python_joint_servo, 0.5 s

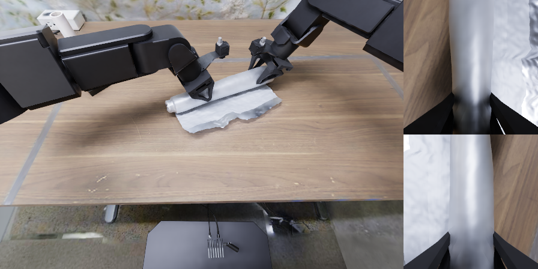R joints -75 25 77 -56 -6 78 -7, 642 -127 34, -7 48 -88, 90 41 15, 42. L joints 68 -28 -84 90 75 -3 -62, 573 21 36, 10 -40 -91, -90 -43 9, 35. Torso joints 68. Base. Camera 219 25 412, 51 1 -86, 1 -100 0
right.servo_j([-1.302, 0.445, 1.345, -0.971, -0.096, 1.354, -0.122])
right.gripper.move(0.042)
left.servo_j([1.184, -0.486, -1.462, 1.573, 1.312, -0.055, -1.086])
left.gripper.move(0.035)
torso.move(0.068)
base.move(0.000, 0.000, 0.000)

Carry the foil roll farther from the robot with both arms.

right.servo_j([-1.305, 0.441, 1.357, -0.968, -0.087, 1.354, -0.128])
right.gripper.move(0.038)
left.servo_j([1.178, -0.475, -1.467, 1.554, 1.307, -0.064, -1.083])
left.gripper.move(0.031)
